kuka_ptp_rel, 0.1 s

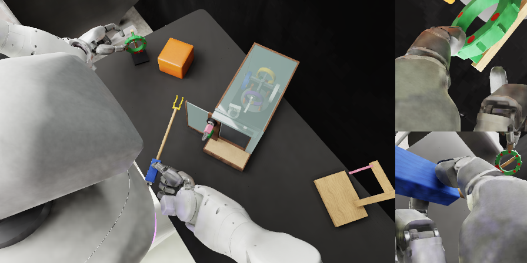R joints 93 -27 -53 105 23 -3 8, 224 51 108, -36 93 -3, -5 1 100, 13, tips -45 -82 191, -43 -102 191, -23 -75 100, -5 -78 94, 15 -85 83. L joints 75 -84 -29 95 -32 -55 5, 407 490 126, 72 -25 -65, 34 94 1, 39, tips -45 74 197, -43 123 197, -17 76 102, 2 79 96, 21 80 84. Camera 180 -208 948, 24 29 -93, 77 -64 0

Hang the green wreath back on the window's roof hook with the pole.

R: GRIP(0.0)
L: PTP_REL {A1 -0.20, A2 0.97, A3 0.05, A4 -0.77, A5 0.58, A6 -0.13, A7 0.16}
L: GRIP(35.4)
